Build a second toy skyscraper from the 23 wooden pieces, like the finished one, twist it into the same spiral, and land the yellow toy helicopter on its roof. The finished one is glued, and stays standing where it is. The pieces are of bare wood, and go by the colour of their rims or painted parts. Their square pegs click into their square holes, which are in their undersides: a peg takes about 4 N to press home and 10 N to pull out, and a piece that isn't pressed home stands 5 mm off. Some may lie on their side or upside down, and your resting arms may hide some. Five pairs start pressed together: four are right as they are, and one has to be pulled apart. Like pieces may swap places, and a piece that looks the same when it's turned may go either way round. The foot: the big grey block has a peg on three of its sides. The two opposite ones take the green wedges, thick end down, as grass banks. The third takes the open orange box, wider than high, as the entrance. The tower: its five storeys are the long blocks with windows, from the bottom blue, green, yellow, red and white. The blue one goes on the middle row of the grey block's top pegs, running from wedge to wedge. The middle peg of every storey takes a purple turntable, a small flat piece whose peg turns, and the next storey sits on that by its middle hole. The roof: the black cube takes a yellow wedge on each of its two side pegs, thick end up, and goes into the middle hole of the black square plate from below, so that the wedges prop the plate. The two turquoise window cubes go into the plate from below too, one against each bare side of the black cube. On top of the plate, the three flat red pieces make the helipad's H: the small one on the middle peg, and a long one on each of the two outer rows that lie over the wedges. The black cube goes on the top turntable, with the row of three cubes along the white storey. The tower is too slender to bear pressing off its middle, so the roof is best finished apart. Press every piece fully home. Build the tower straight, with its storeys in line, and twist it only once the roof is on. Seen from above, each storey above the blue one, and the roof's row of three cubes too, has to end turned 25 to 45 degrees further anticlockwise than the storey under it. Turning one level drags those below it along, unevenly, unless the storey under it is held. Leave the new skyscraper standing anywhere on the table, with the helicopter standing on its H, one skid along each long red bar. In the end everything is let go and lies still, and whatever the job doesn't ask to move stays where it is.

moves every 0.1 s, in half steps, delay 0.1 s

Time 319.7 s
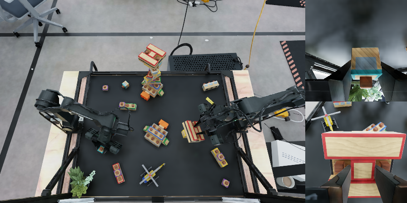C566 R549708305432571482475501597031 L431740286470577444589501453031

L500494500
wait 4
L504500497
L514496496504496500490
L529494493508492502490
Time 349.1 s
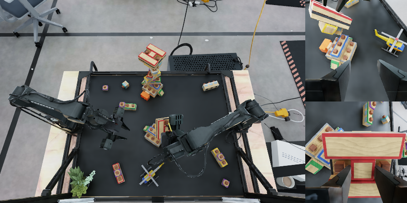C566 R514712311456568559499434575031 L470705300573565480474500404039

R482490513520496502490
R492494507509498500490
R497496501
hold
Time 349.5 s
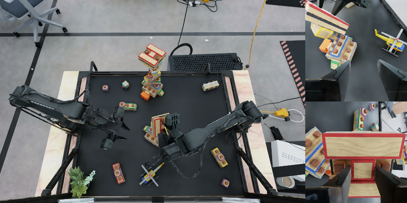C566 R511711312454562564497428569031 L470705300573565480474500404039

hold
hold
hold
R498496504
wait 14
R499500502501498498490
R497502505506494494490
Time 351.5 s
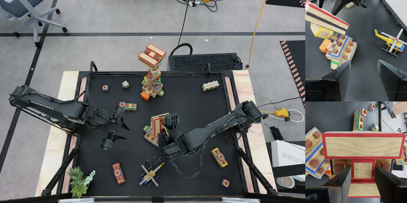C566 R511711313454562564497428569031 L470705300573565480474500404039

R492502510512486486490
R489502517516482479490
R485504519518478476490
R485504519521478475490
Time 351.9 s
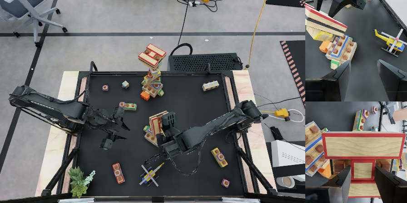C566 R509711316454562564480423560031 L470705300573565480474500404039

R486504517520478477490
R491504513515482481490
R493502508508488489490
R497500505505496496490
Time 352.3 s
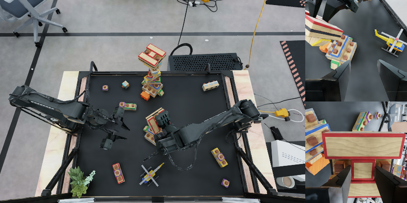C566 R507712318454561565463421548031 L470705300573565480474500404039

hold
hold
hold
hold
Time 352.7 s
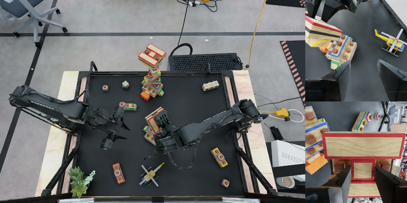C566 R507712319454561565462420547031 L471705300573565480474500404039

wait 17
L500506509502496505500
L501518535503488515500
L501532564504478525500
L498546592505470537500
L485554610503464545500
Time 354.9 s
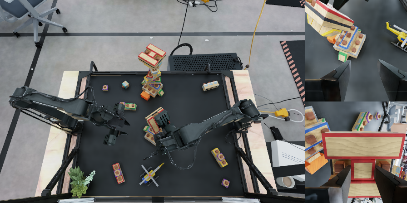C566 R507712319454561565462420547031 L470710312564577491487500401039

L468552621499458552500
L453548620495456554500
L443540613492456553500
L437532595489458546500
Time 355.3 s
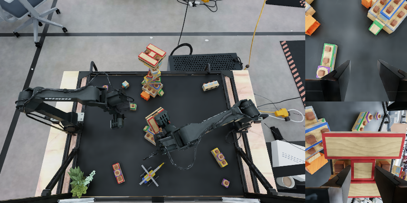C566 R507712319454561565462420547031 L462720335532595504518498402039

L441522575486464538500
L451514553488472530500
L469506531492484519500
L489502512498494508500
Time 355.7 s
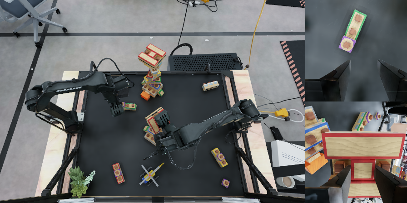C566 R507712319454561565462420547031 L451723347510599500538496408039

L496500503
hold
hold
hold
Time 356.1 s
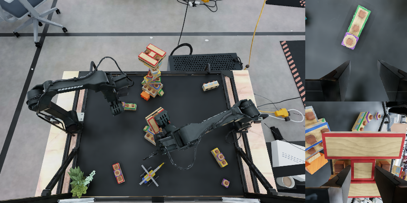C566 R507712319454561565462420547031 L451723346510600500538496408039

L508504518501494498500
L525516564502482496500
L538532623506466494500
L533548669507456495500
L514560683509454496500
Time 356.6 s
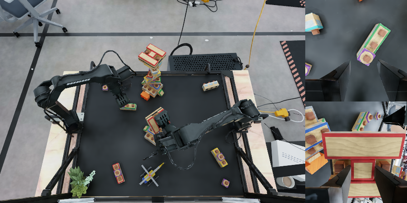C566 R507712319454561565462420547031 L457729367512599505556497417039

L495558664508460498500
L488540610505474498500
L494516545503490499500
L500502509
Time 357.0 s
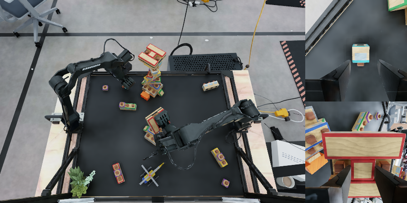C566 R507712319454561565462420547031 L455737391512599511571500430039

hold
hold
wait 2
L499512502500500500507
L502524501500502500507
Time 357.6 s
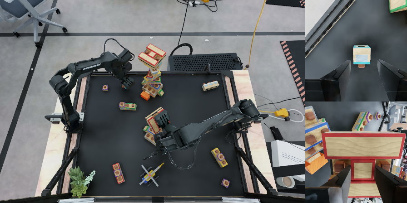C566 R507712319454561565462420547031 L456738390512599511571500430041

L502534501500500500505
L501532503
L504530502
L501530503
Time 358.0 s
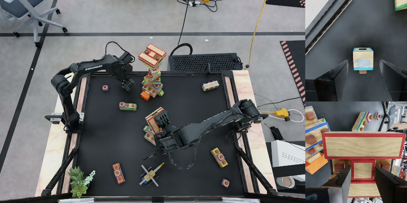C566 R507712319454561565462420547031 L456744391512599512571500429045

L501532503
L499524502
L500518500
L502516501
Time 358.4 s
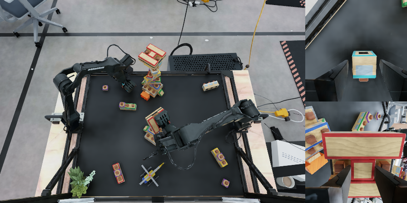C566 R507712319454561565462420547031 L456748391512599512571500430045

L500516500
L500508500
L497504501499500502460
L498502499499500502460
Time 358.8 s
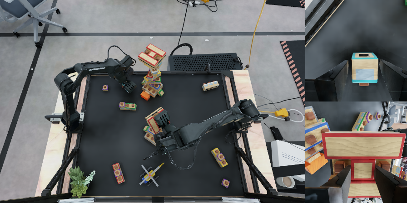C566 R507712319454561565462420547031 L456750391512599512571500430033

L499500502500500500468
L502502501500500500470
L501502498500500500470
L500500500500500500470
L499488497
L499476502
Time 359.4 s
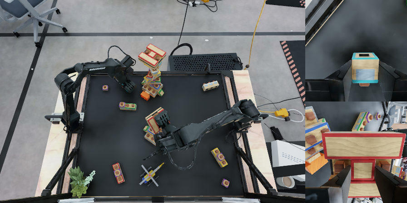C566 R507712318454561565462420547031 L456750391511599512571500430031

L501478503
L502480501
L500476500
L498470499
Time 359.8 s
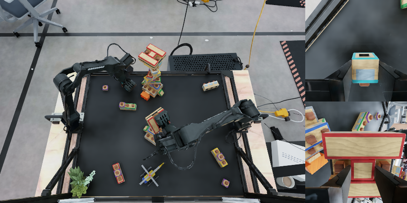C566 R507712318454561565462420547031 L456745391511599512571500430031

L499470502
L500472500
L499482502
L500494500
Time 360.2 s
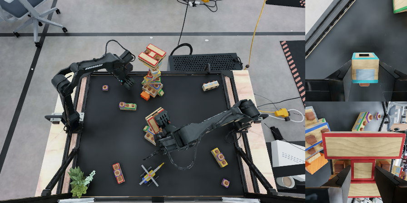C566 R507712318454561565462420547031 L456740391511599512571500430031

hold
hold
L495498488496498500490
L487492449484490500490
L473480408470480500490
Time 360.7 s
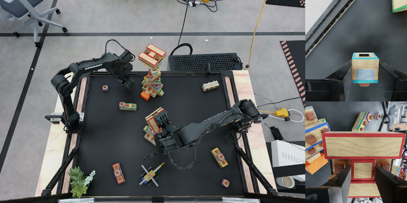C566 R507712318454561565462420547031 L455739388511599509572498431031

L461468372460470503490
L450460354453464506490
L442458352453462511490
L440458367458464514490
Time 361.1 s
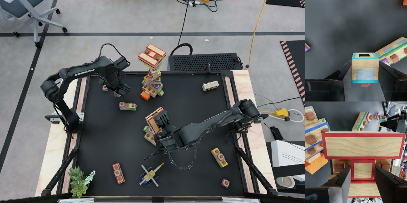C566 R507712319454561565462420547031 L446731361508598481587484453031

L449466393467472514490
L467478434479482509490
L487490474491492504490
L496498495
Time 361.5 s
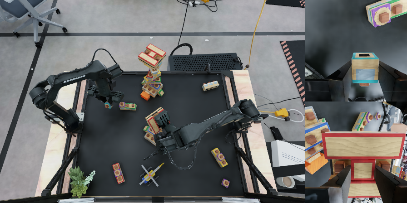C566 R507712319454561565462420547031 L439726346505594467594484469031

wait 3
L502500501
L507500499500496500490
L514498499502490501490
L523496496502484501490
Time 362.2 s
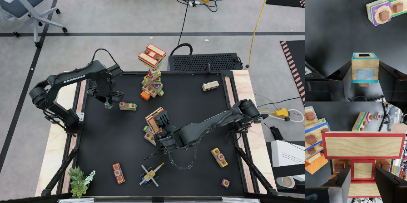C566 R507712319454561565462420547031 L440726346505594468595485471031

L530496496499480502490
L537496495499476502490
L542494491499474502490
L547492489500472500490
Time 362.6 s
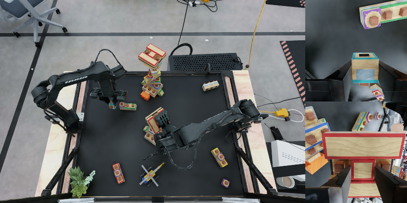C566 R507712319454561565462420547031 L447725345509595469598486486031

L551490487497470501490
L553490483495468502490
L556488481496466500490
L556488476494466499490
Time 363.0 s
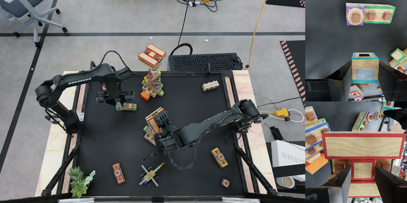C566 R507712318454561565462420547031 L458723341514594470599487507031

L556488473493466501490
L555486471490466501490
L554486468490466501490
L552486467488468500490
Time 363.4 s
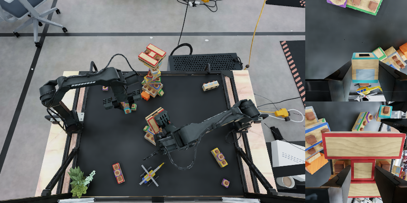C566 R507712318454561565462420547031 L469721336521593470594489531031

L547488464488470500490
L543486467488472500490
L538488468487476502490
L535488469487478502490
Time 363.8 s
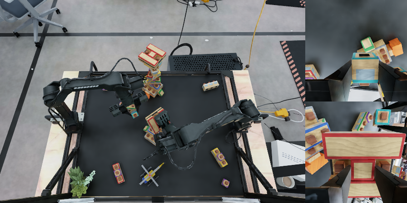C566 R507712318454561565462420547031 L477718329526591467587493549031

L530490475490480501490
L523492478493484501490
L516492484496490500490
L509496491497494501490
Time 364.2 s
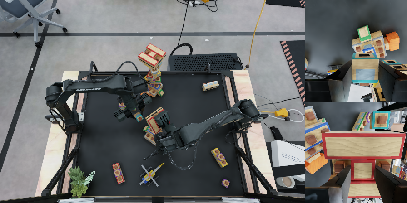C566 R507712318454561565462420547031 L482717324529589466581497559031

L504498497
hold
hold
hold
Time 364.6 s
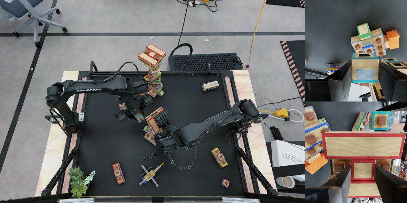C566 R507712319454561565462420547031 L483717324529589466580497560031

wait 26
L511498506
L521498511
L525498513
L525498513
L525498513
